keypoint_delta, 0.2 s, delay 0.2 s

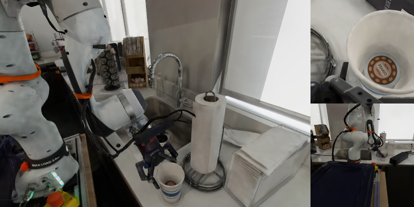R 9 479 336, 47 67 -57, -77 0 -64, 88. Camera 550, -4 48 88, 100 8 0

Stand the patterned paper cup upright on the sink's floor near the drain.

R499498502496500497505500503
